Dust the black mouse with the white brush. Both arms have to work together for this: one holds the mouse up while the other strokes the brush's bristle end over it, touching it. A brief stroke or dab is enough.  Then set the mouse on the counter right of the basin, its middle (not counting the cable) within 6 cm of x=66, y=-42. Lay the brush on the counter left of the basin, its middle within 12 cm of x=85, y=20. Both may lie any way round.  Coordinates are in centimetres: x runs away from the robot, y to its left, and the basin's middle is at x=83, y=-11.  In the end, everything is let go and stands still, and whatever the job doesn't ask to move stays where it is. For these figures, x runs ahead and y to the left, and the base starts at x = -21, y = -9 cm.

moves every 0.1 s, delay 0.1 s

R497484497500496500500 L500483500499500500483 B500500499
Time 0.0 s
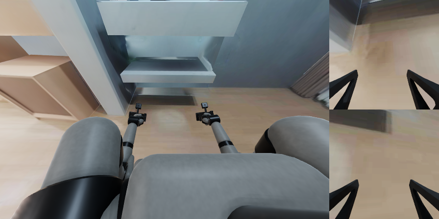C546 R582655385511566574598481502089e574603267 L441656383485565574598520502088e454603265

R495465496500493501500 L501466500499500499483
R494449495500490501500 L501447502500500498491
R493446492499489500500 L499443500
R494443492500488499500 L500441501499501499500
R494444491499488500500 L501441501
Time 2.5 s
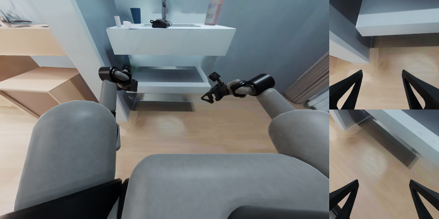C546 R563590368457570557574491567089e612573266 L442587383492571570599511500071e442586284

R501481500e506463495 L499482498497498501500
R497467498500495499500e508455498 L499471499499500500500
R499475495498496500500 L503476497497500499500
R497458496500493499500 L501462499500502500500
R498468498501495499500 L500471499499500500500
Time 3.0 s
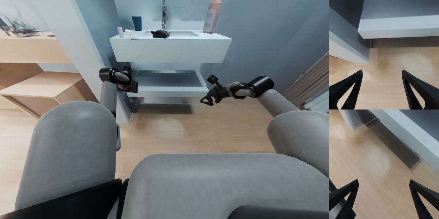C546 R561592366452571551568493573089e614569264 L442588383494572569600509499071e442586283

R501481500 L500482498497498500500
R497467497500495499500e506456499 L500471499499501499500
R498474496499496500500e506457498 L502475496497499499500
R498457498501493499500 L500461499500502500500
R499468498500495499500 L502470499499501500500
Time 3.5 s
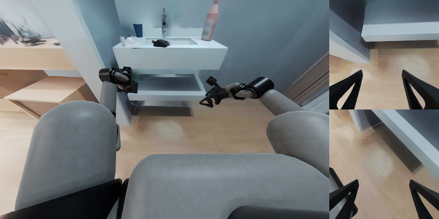C546 R559594364448571546561494579089e616565263 L442589382495573568600508499071e442586283

R500481500 L500481498497497501500
R498469498500495499500 L500471499499500499500
R499472497500496499500 L503477497498501498500
R500480501 L500483497497498501500
R497467498501495499500e504456500 L500470499499500500500
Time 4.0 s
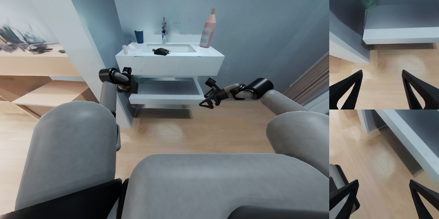C546 R557595362444572541556495583089e617563263 L442590382495573568600507499071e442586283

R498473496499495500500e504457500 L503476497497500499500
R498458497500493499500 L500462500500502500500
R499469498500495499500 L500471499499501500500
R500480501502498499500 L500482498497498500500
R497469497500495499500 L499471499499500500500
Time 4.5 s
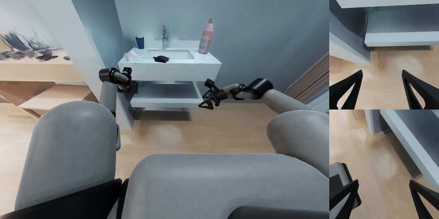C546 R555596360441572536548495588089e619559263 L442591383495574567600506500071e442586283

R498474497499496499500e502460501 L502476496496499499500
R496457497501493499500e504450503 L499461499500502500500
R499467499501495499500 L500470499499500500500
R502478502502497498500 L500482498496497500500
R498469497500495499500 L501471499499500499500
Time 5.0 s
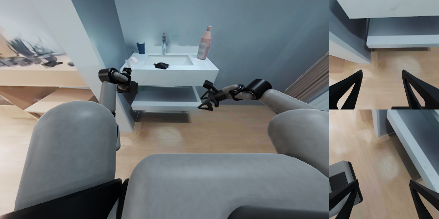C546 R553597358438573531541496591089e619556263 L442591383496574567600505500071e442586283

R497472496499495500500 L502476497498501499500
R499480501 L501483497497498501500
R497468498500495499500 L500470499499500500500
R496470498500495500500 L504475497497500499500
R494457497501492499500e502455504 L500462499500502500500
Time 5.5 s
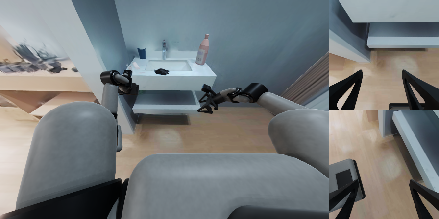C546 R552601356437573524534498594089e619556263 L442594382497576565600504500071e443587283

R496468497500494500500e501459503 L500471498499501500500
R501477502502498499500 L500482497496498500500
R500468499501496499500 L499471499499500499500
R497473497500495499500 L502475497497499499500
R495459496500492499500 L499461499500502500500
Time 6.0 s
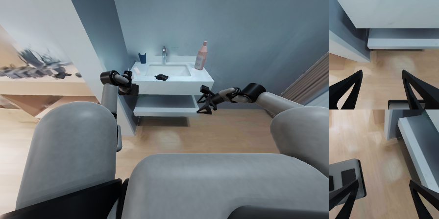C546 R549602354435573518526499597089e619554264 L443595382498577564600502500071e443587283

R497468498500495500500 L500470499499500500500
R499478503502498500500 L500482498497497501500
R497468499501495499500 L501472499499500499500
R496473496500495500500e499466503 L503476496496500499500
R494458497501492499500e500458505 L499461499500502500500
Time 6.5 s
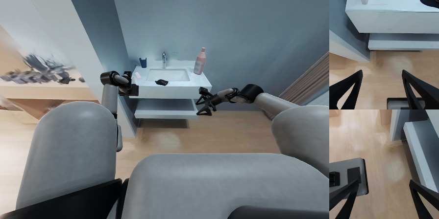C546 R547603351433573511517501598089e619555265 L443596382499577564600501500071e443587283

R499468500501495498500 L500471499499500500500
R501477504503498499500 L500481498496498500500
R498468499501495499500 L501471499499501499500
R496474495499495500500 L502475496496499500500
R495459497500493499500 L500462499500502499500
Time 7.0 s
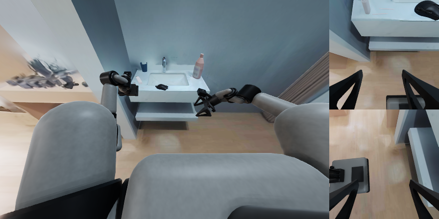C546 R545604349433574504509502600089e618554266 L442597382500578563600500500071e443587283

R497468499501495499500 L501470499499500499500
R498479502502497499500 L500481497497497501500
R500491502 L502493496496497501500
R500496501 L503499496496499500500
R500495501 L504499498e498497500
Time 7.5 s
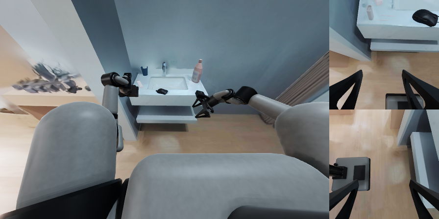C546 R544608348433575501503502600089e617557267 L442600382499579562600500502071e444588283

R500496502 L502500499e496503500
L502501499e496505500
L502502498e496505500
L502501498e496505500
Le497505500
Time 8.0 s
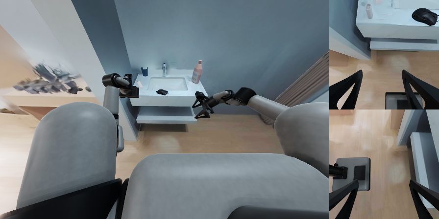C546 R544608348433575501503501600089e617557268 L443601382499579561600500502071e445588283

Le496505500
Le496505500
Le496505500
B505500500
B510500500
B515500500
B518501500
B519501500
